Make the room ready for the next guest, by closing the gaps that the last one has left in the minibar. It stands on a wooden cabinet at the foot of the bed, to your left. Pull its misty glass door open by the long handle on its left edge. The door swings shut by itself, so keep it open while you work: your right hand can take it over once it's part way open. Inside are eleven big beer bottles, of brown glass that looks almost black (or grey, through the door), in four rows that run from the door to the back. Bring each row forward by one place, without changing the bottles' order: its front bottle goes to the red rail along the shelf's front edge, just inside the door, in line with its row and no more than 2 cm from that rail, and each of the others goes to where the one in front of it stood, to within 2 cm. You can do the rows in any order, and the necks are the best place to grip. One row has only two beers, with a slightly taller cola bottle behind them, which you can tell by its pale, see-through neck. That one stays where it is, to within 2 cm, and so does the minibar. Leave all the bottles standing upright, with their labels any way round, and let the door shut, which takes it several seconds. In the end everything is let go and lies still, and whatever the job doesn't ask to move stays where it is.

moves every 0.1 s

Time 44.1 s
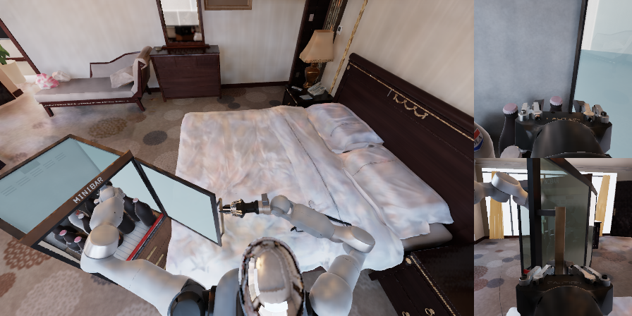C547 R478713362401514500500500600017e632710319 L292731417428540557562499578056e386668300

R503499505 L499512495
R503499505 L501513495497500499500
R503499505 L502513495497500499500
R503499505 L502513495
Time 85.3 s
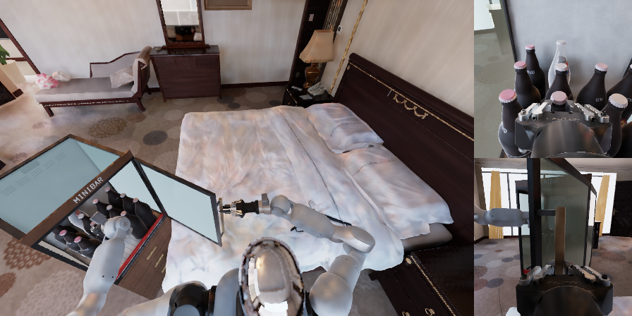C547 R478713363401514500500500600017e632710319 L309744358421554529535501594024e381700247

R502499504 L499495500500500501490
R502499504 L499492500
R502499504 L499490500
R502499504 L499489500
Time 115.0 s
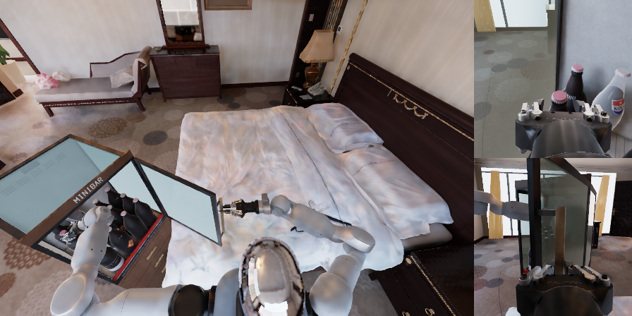C547 R478713363401514500501500600017e632710319 L279743344416554496496501600056e377685266

R502499503 L494504499
R502499503 L497501499501499500460
R502499503 L499500500501499500460
R502499503 L500499501500500500460
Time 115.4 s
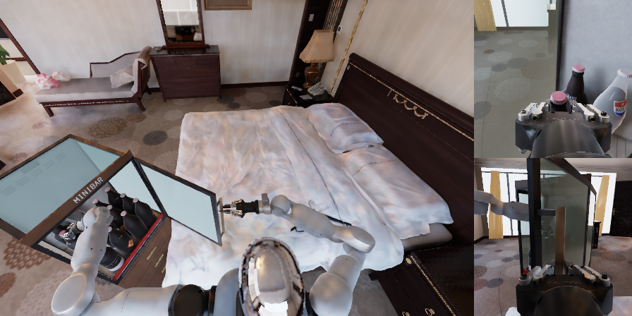C547 R478713363401514500501500600017e632710319 L278744344416554496495501600031e377685267

R502499503 L500499500500500500471
R502499503 L500499500500500500470
R502499503 L500499500500500500470
R502499503 L500498500
R502499503 L500496500500500501490
R502499503 L500495500
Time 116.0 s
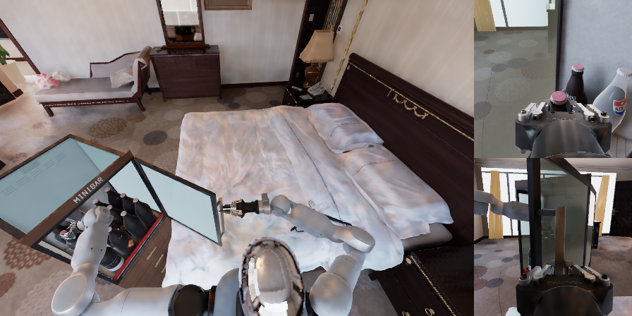C547 R478713363401514500501500600017e632710319 L278744344416554496496501600031e377685267

R502499503 L499493500500499502490
R502499503 L498492499
R502499503 L498490501501500503490
R502499503 L497489503501501503490
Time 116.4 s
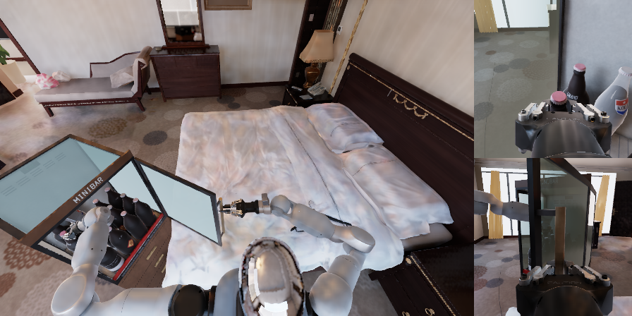C547 R478713363401514500501500600017e632710319 L279743343416554495495502600031e377685267

R502499503 L497489503501500503490
R502499503 L497489503
R502499503 L497490504
R502499503 L497489505502500501490
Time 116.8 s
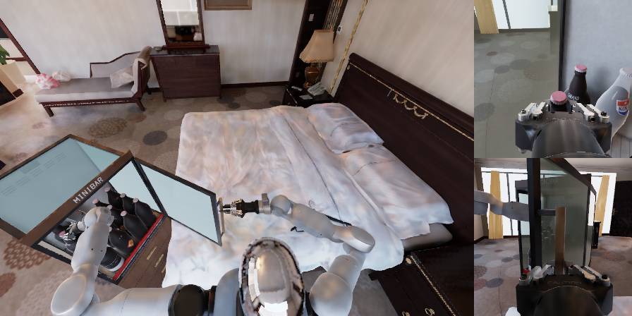C547 R478713363401514500501500600017e632710319 L278743343416554494495503600031e377685266

R502499503 L497489505
R502499503 L497490505
R502499503 L496490504502500501490
R502499503 L497490504
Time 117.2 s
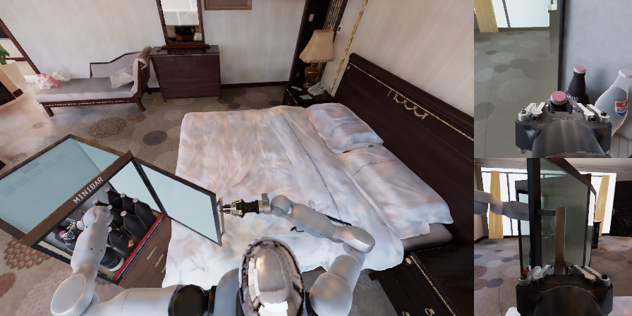C547 R478713363401514500501500600017e632710319 L278742343416554495495502600031e377685267

R502499503 L497492503
R502499503 L498496502
R502499503 L499498501
R502499503
R502499503
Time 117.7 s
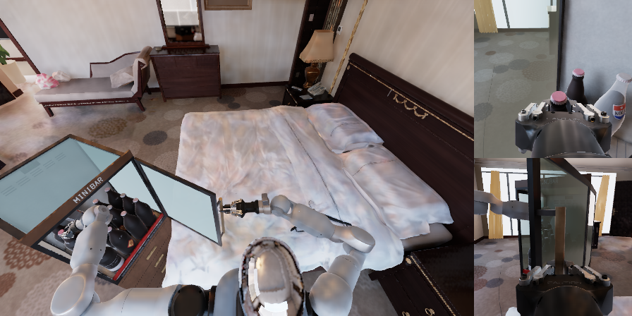C547 R478713363401514500501500600017e632710319 L278740344416554495495501600031e377685266

R502499503
R502499503
R502499503
R502499503
R502499503
R502499503
R502499503
R502499503
R502499503 L501500500
R502499503 L503500499
R502499503 L506500498500501499490
R502499503 L509501497500502499490
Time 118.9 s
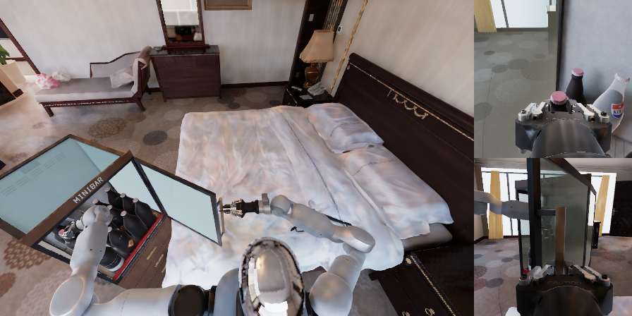C547 R478713363401514501501500600017e632710319 L279740344416554496496501600031e377685265

R502499503 L512501495500502500490
R502499503 L516501495500503500490
R502499502 L518501495500504499490
R502499503 L521500495500504499490
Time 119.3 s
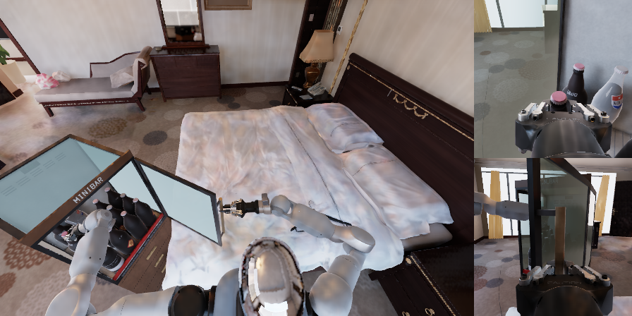C547 R478713363401514501501500600017e632710319 L285740341416554499500501600031e378686258

R502499503 L523500494500504499490
R502499503 L524501494500505499490
R502499502 L524500495500505499490
R502499502 L522499495500504500490
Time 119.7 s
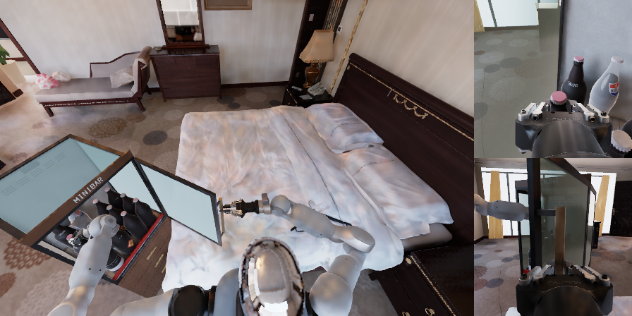C547 R478713363401514501501500600017e632710319 L293741338417555504505501600031e379687249

R502499503 L521499496500504500490
R502499503 L518499497500503499490
R502499503 L515500497500503499490
R502499502 L511500497
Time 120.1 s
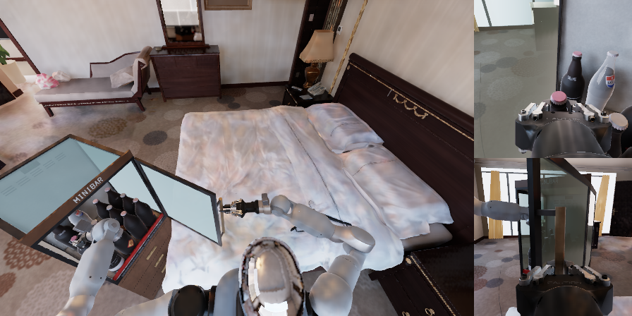C547 R478713363401514501501500600017e632710319 L299740336417555507509501600031e380687244

R502499502 L509501498
R502499503 L506502499
R502499503 L503504500
R502499502 L502506499
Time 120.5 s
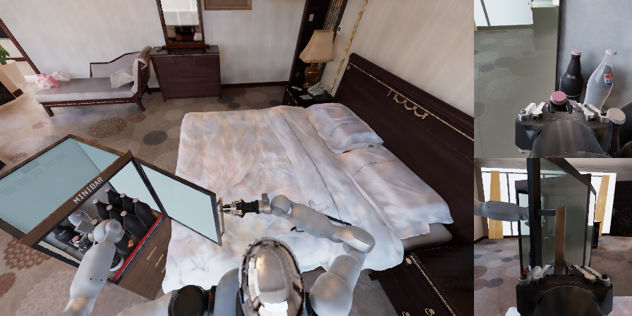C547 R478713363401514501501500600017e632710319 L301741336417555508510500600031e381687243

R502499502 L501508499
R502499503 L501507499
R502499503 L501506500
R502499502 L501504499499501500526
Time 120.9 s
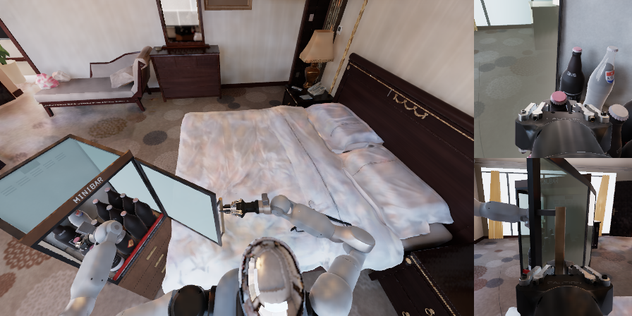C547 R478713363401514501501500600017e632710319 L301743336417555508510500600031e381687243

R502499502 L501503500499501500526
R502499503 L502506499499501499523
R502499503 L505512496498500497508
R502499502 L498508496498500497500
